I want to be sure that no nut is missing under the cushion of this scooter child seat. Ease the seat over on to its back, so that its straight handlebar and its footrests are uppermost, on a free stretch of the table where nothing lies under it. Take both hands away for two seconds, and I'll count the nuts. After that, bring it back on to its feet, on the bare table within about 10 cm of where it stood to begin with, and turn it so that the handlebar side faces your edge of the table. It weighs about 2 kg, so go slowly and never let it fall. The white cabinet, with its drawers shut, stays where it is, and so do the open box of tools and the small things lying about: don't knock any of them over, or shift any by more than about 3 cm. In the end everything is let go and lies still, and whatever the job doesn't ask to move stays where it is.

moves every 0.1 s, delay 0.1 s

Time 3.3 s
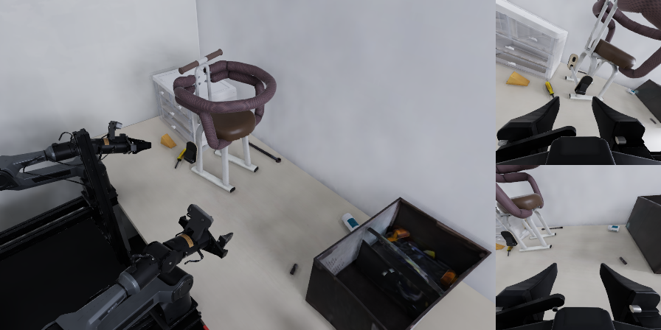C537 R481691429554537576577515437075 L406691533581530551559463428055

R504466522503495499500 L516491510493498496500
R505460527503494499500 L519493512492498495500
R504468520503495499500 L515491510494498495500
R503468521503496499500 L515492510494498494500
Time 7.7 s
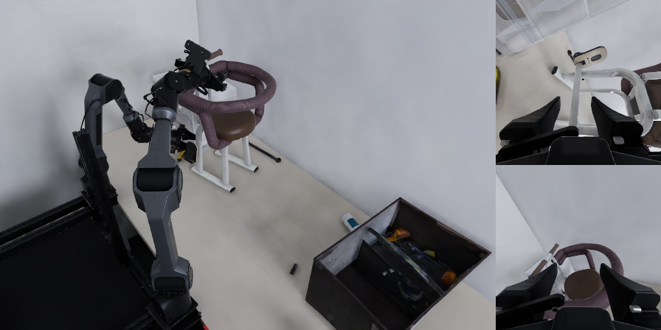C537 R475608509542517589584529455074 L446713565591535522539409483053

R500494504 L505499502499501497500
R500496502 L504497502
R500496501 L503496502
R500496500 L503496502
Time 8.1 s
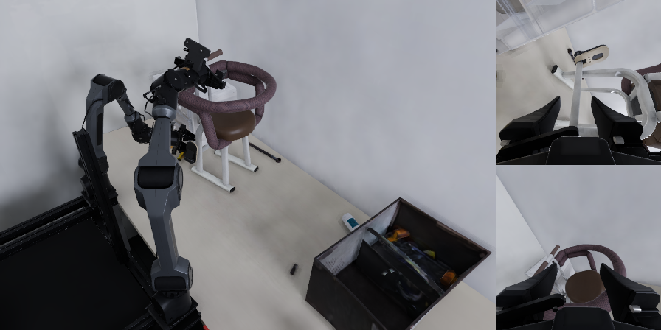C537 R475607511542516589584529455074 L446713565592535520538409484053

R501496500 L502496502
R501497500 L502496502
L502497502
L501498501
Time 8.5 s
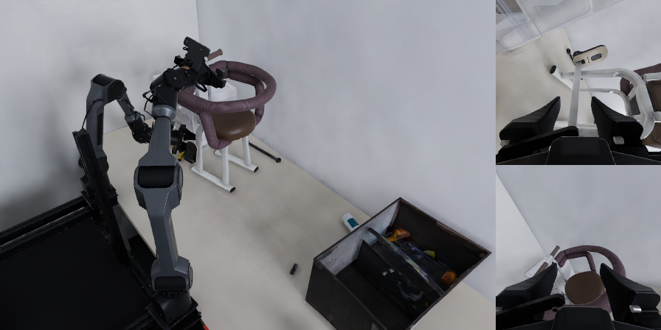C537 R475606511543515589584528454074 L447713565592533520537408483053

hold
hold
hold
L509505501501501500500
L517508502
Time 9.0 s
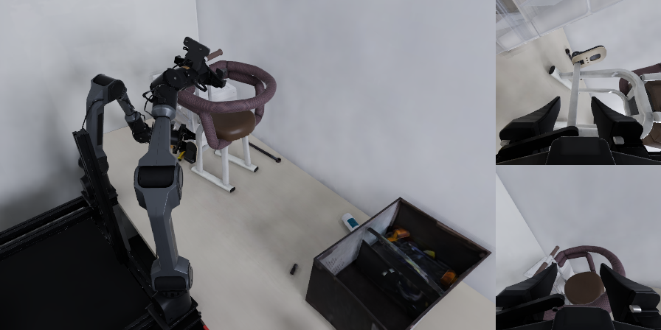C537 R475606511543515589585527454074 L447713565592533520536408483053

L515507502
L515507501502502499500
L514507501
L515507500502502499500
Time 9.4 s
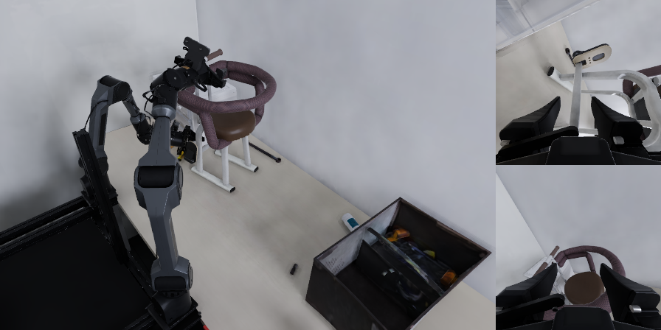C537 R475606511543515589585527454074 L452715566593532519535408482053

L512505500
L510503499
L509503498501501499500
L509503498
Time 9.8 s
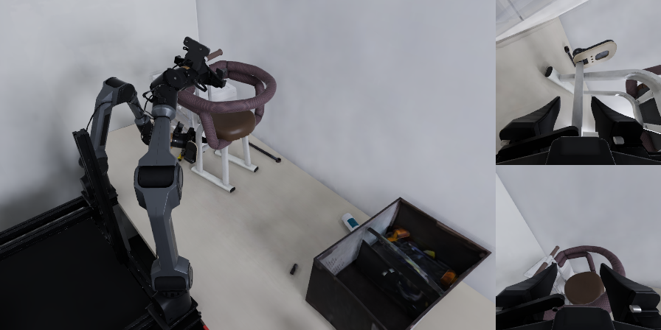C537 R475606511543515589585527454074 L455717567593531518534408481053

L509503498
L510503498502501499500
L508502498
L505500498
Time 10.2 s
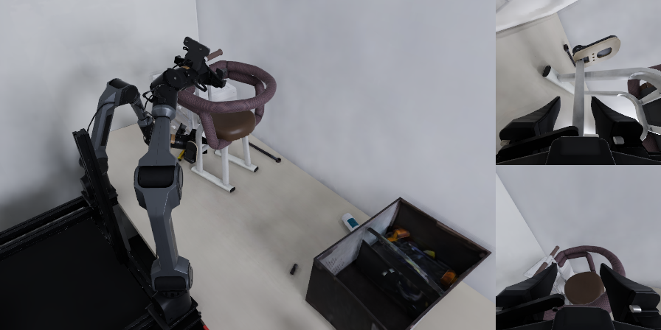C537 R475606511543515589585527454074 L458719566594530517534408480053

L502499499
L501499499
hold
hold
hold
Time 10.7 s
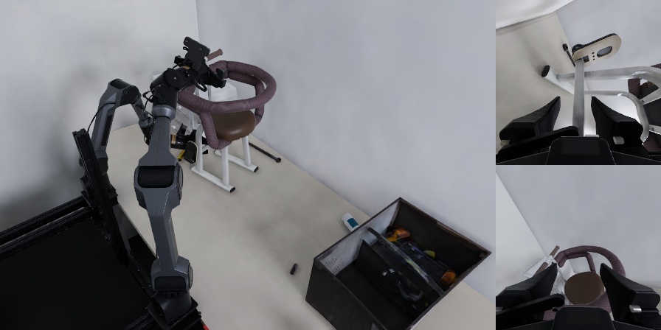C537 R475606511543515589585527454074 L459719566594530517533408480053

hold
hold
hold
hold
L500500500500500500460
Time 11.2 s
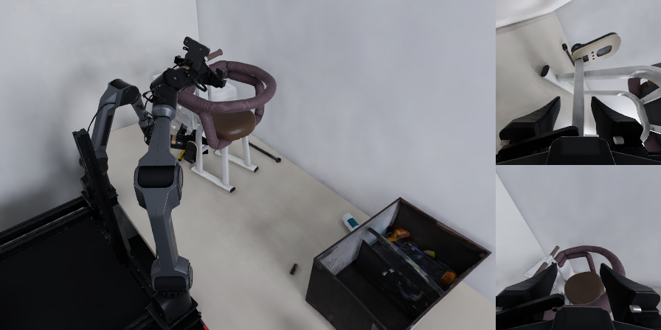C537 R475606511543515589585527454074 L459719566594530517533408479053

L500500500500500500460
L500500500500500500462
L499503500499500501481
L499503500499500501483
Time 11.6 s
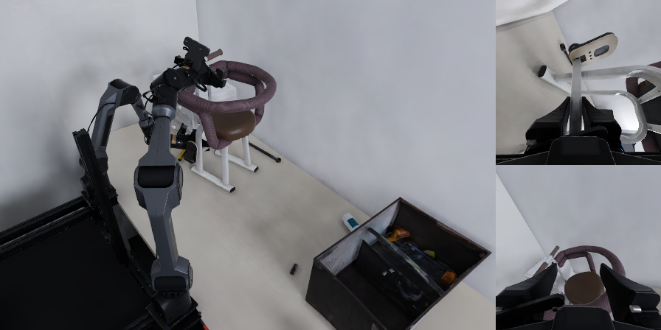C537 R475606511543515589585527454074 L459718566594528517532408478018

L499503500499499501483
L499503500499499501483
L499503500
L499503500
L499503500
L499502500
hold
L500501500
L500498499500500502490
L500496497
L501494495502499503490
L501491493502499504490
L500488489502499505490
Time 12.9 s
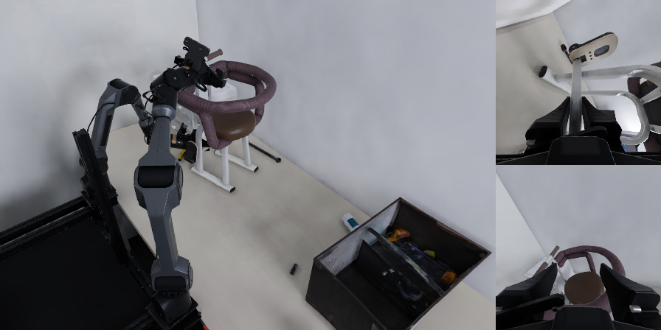C537 R475606511543515589585527454074 L459718566593531519535409478019

L499485486503499506490
L499481483503498506490
L500478482504498505490
L502474482505497504490
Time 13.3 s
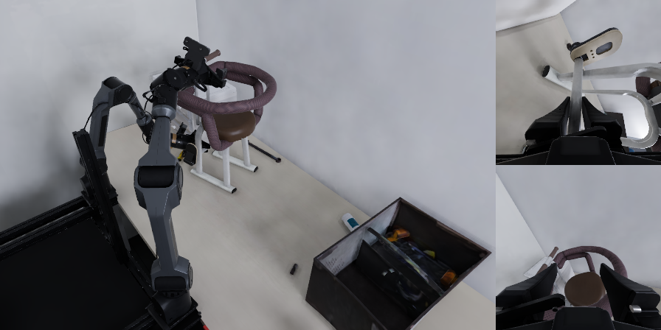C537 R475606511543515589585527454074 L458718562588541523546414479019

L504470483505497503490
L506468485505497501490
L508466488505497500490
L510466491505498499490
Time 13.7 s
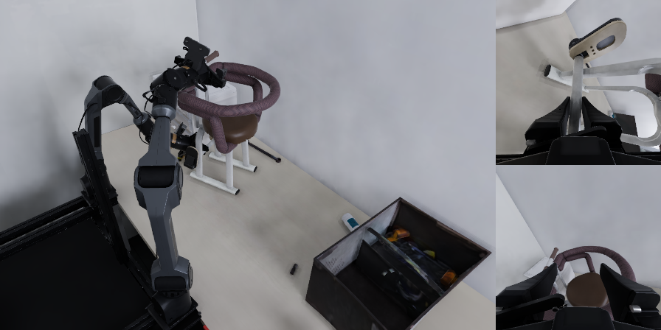C537 R475606511543515589585527454074 L456716556581552528558421479019

L510466493505498499490
L511468496506500498490
L512469497506500498490
L511471499506501497490
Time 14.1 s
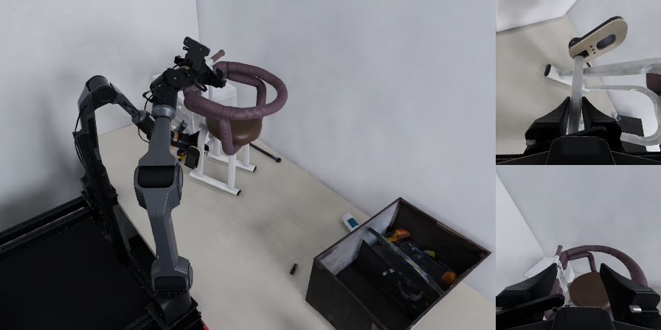C537 R475606511543515589585527454074 L457713554577556531563425479019

L511473500505502496490
L510475501505502494490
L510476502504502494490
L510476502504502494490
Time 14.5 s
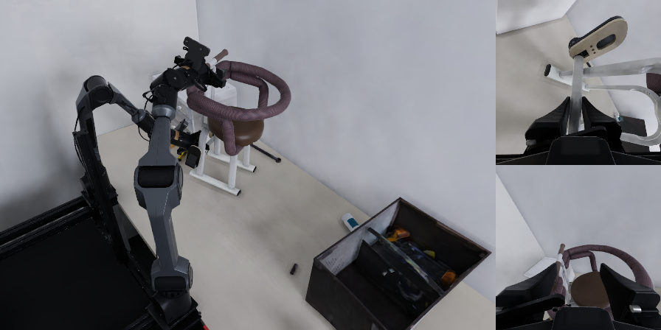C537 R475606511543515589585527454074 L457712553575558532565427479019

L510476502504502494490
L509478502504502494490
L508480502504501493490
L508481502503501493490
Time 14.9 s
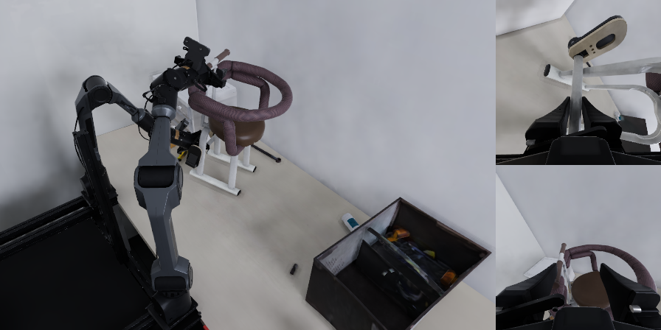C537 R475606511543515589585527454074 L458712553575558531565428477019

L507483502502500494490
L507485503502500494490
L506487503501500494490
L505490502500499495490
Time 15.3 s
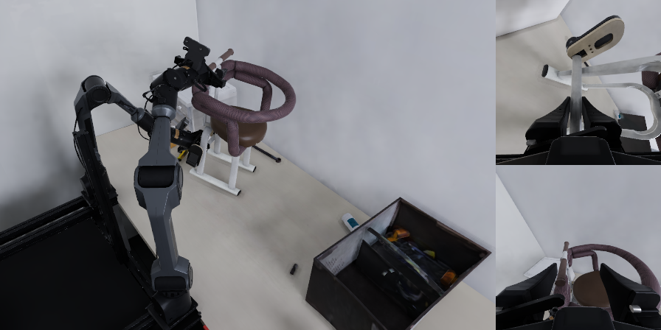C537 R475606511543515589585527454074 L458710552576557531564428475018

L505491503500499495490
L505492503500499496490
L504492503500499496490
L503493502500499497490
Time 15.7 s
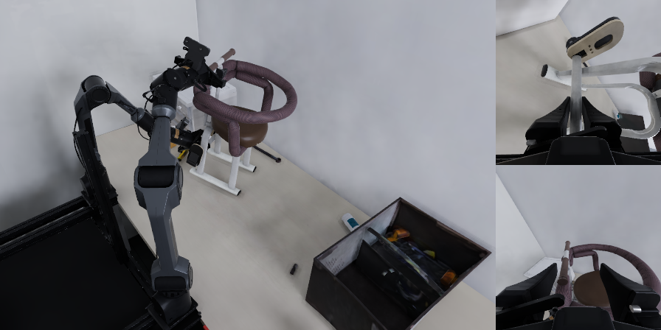C537 R475606511543515589585527454074 L459709552577555531563426475018

L502495502
L501498502
hold
L498503501
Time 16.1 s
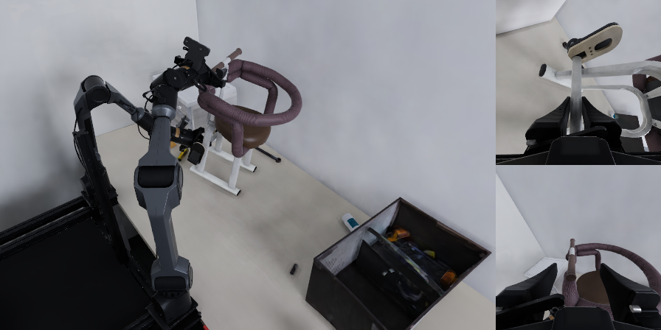C537 R475606511543515589585527454074 L461706553579552531560424474018

L497505501
L496506501
L495507501
L495507501
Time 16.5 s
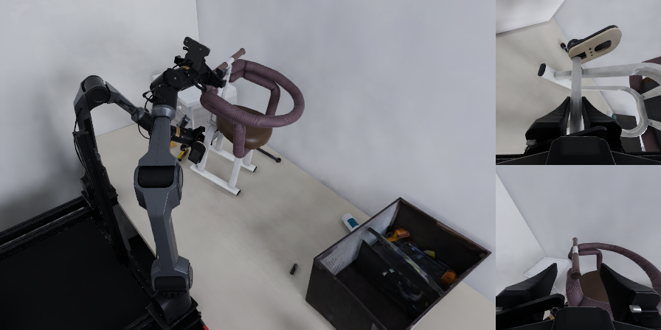C537 R475606511543515589585527454074 L461706553580551531559424475018

L496506501
R501505512500500499500 L496506501
R502509524500499498500 L496506501
R502513533 L496506501
R502514534501498498500 L496505501
R504509524 L496505501
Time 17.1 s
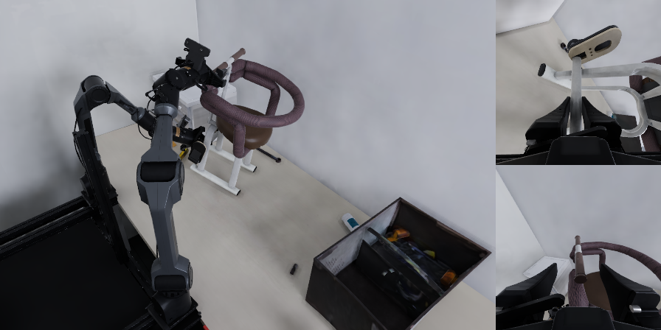C537 R474610518542516589586525455074 L461706553580551531559424475018

R505505519502499498500 L497505501
R505501516 L497505500
R505501515 L497505500
R505502513 L497505500
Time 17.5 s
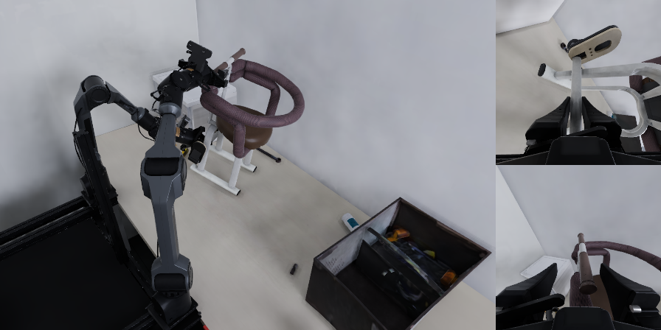C537 R475613526541515590587524456074 L461706553580551531559424475018

R505501509 L497504500
R505500507502500499500 L497504501
R504499506 L497504500
R504499507 L497504500
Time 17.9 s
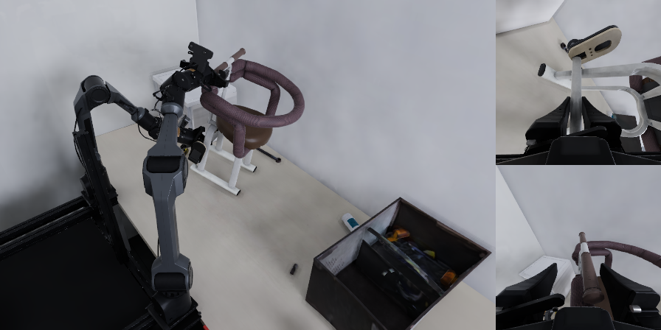C537 R475615529541515590587523456074 L461706553580551531559424475018

R504500508 L497504500
R504500508502500499500 L497504500
R504499505 L497504501
R504498502 L497504501
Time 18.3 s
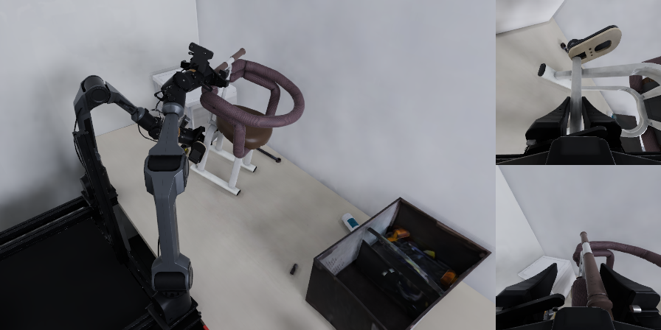C537 R475616531541514590587522457074 L461706553580551531559424475018

R505498501 L497504500
R505499500 L497504500
R505499500 L497504500
R504499500 L497504501
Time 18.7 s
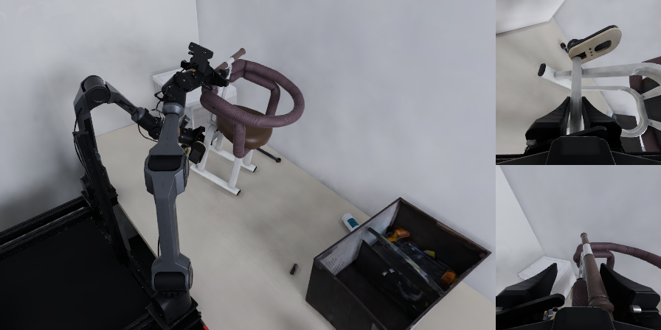C537 R476616532541513590588522457074 L461706553580551531559424475018

R503500500 L497504500
L497504500
L497504501
L497504500
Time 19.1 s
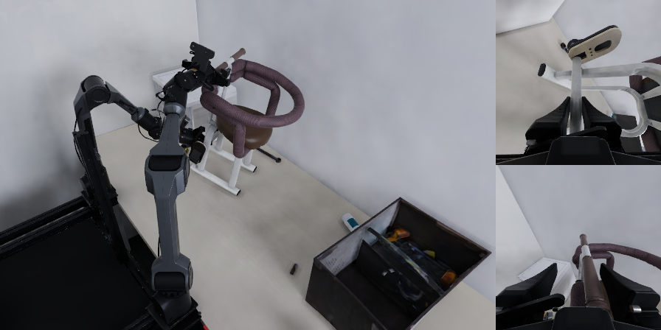C537 R476615532541512590587523457074 L461706553580551531559424475018

L497504500
L497504500
L497504501
R505500498500500501460 L497504500
R510499497500501502460 L497504500
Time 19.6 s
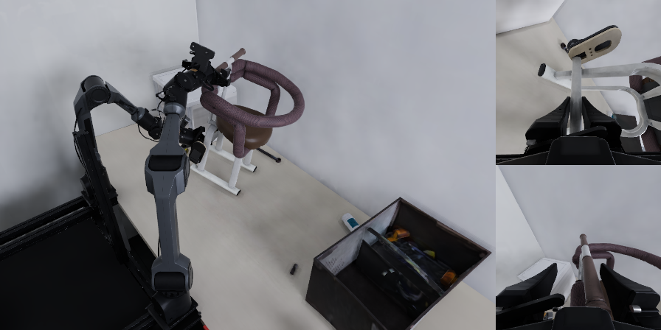C537 R476615532541512590587523457067 L461706553580551531559424475018

R512499496500501503460 L497504500
R510499496500501502460 L498503500
R504498498500500501473 L498503500
R499498499501499501482 L498503500
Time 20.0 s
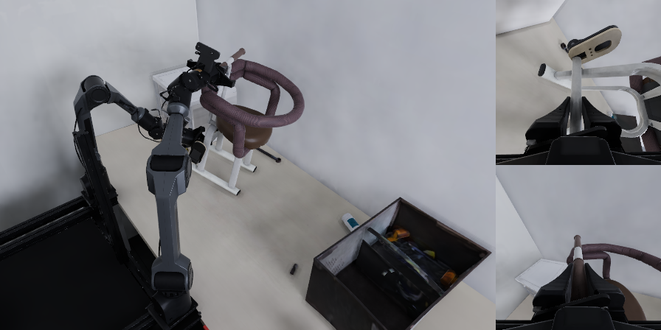C537 R480616531543513590586525456018 L461706553580551532559424475018

R504497497501500502483 L500502501501501502490
R509496495502501503483 L502500501502501503490
R516495492503503505490 L506497502503502504490
R522494489503505506490 L509494503505503505490
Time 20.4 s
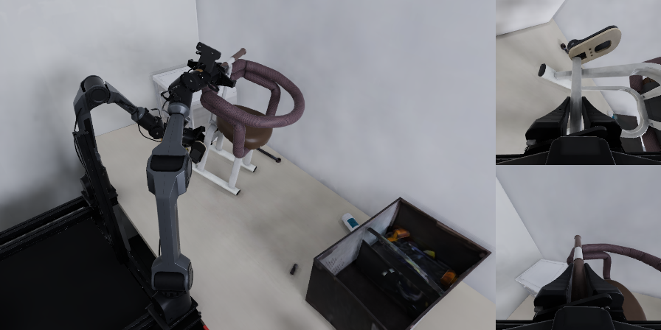C537 R481615531543512590586526456017 L461705553579552532560425474018

R529493485504506508490 L513492503506503507490
R534492481505507509490 L516490502507504507490
R537491477505508510490 L519489500507505508490
R537491474506508510490 L520489499507506508490
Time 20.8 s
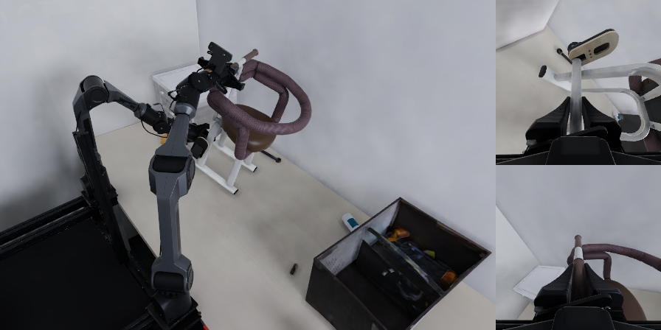C537 R491614527548513587580535451016 L465701555577555534564431466018

R526491479505506507490 L516494497504505506490
R524491476505506507490 L516494495504505507490
R525489472506506508490 L517492494505506508490
R520489475506505506490 L514495493504505508490
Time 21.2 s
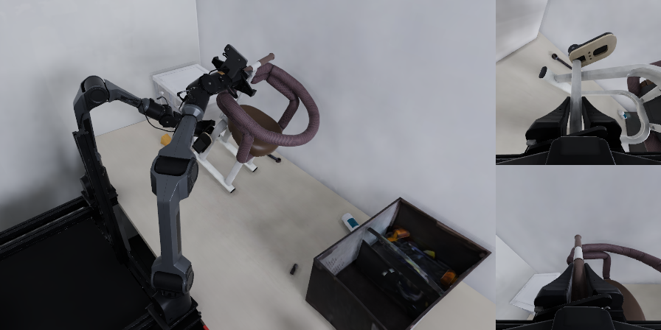C537 R502615521554514583571545446016 L469697556574558534567439457018

R520490471508504507490 L513494492504506509490
R520490467509504509490 L512493490504507511490
R515488472508503507490 L510495490502506509490
R513491471509502507490 L508497489502506510490
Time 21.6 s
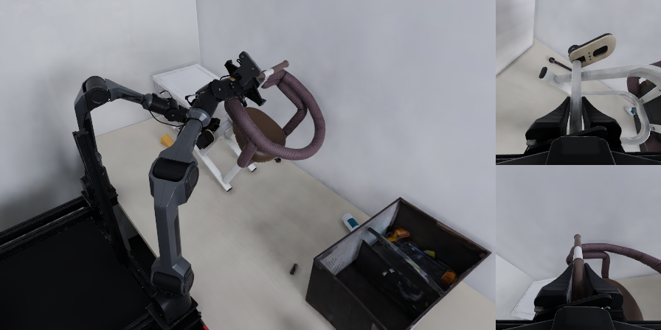C537 R511617512558516580562555444016 L472693556571562534569450448018

R512494468511501507490 L507498487502506512490
R508492473510500505490 L506500488501505510490
R507495474511500506490 L503501488501504512490
R507497472512500506490 L500502488501504514490
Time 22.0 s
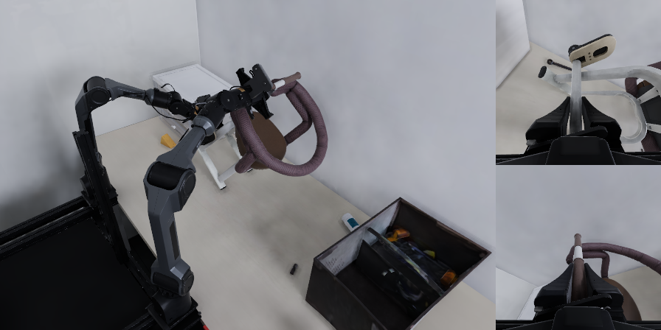C537 R518622503560518578552565444016 L474689555567567532570459441018

R502494479511499505490 L500504489501503512490
R501496479512498505490 L498505488501502513490
R502499477513498505490 L496505488502501514490
R500495482512498503490 L496507489502500513490
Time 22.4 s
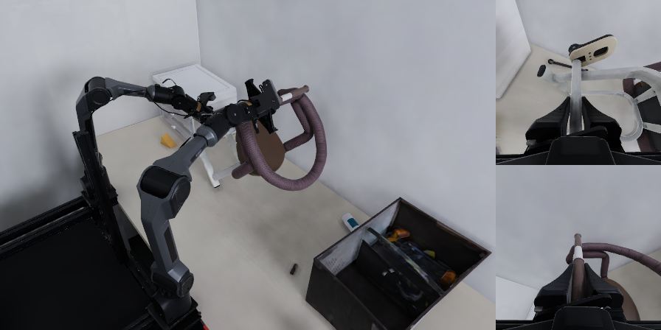C537 R523629494562520576542574447016 L474686553561573531570468436018

R499496482513498503490 L495508490503500514490
R499499481515498503490 L494509489503499515490
R497493485514497501490 L495510490503499513490
R496493485514497501490 L496511489503498513490
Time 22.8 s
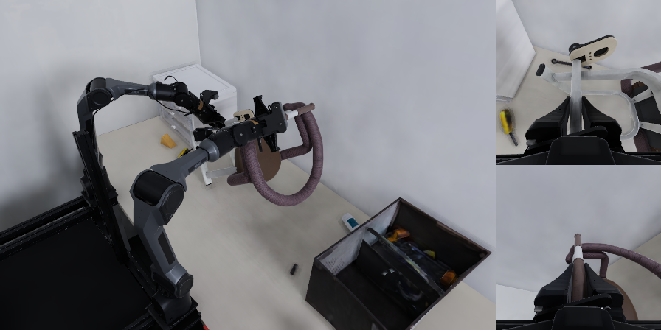C537 R527639486562521575532581451016 L474684551554577534571480432018

R497493484515498501490 L496512488504498513490
R495487488514497500490 L497512489503498512490
R496486487515498499490 L498513489504498512490
R497488484517499499490 L500513488505498513490
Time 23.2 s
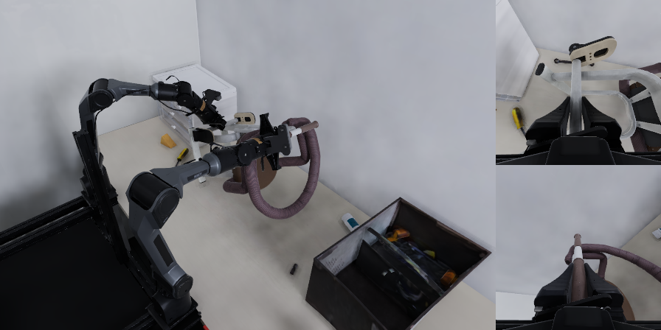C537 R529649479563522575522587455016 L474683549548580537570491430018

R495479489515498497490 L499514489503497510490
R496477489515499496490 L501514489503497510490
R498476488516499496490 L502515488504497510490
R499479486517500495490 L504516487505497510490
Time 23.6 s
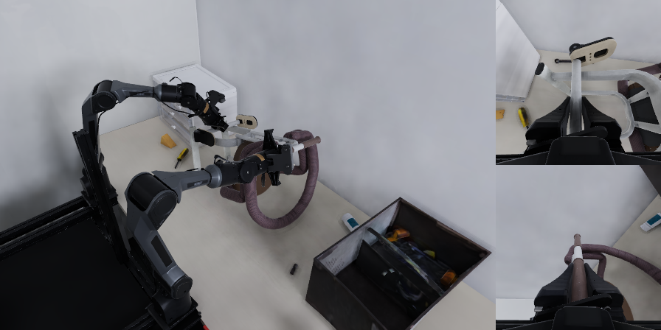C537 R531660472564523573513591460016 L476683546543581540568501427018

R499480486517500495490 L504516487505497509490
R499478489515500494490 L503517488504497508490
R500482489514500495490 L505517488504498508490
R501482491512501496490 L505517490504498507490
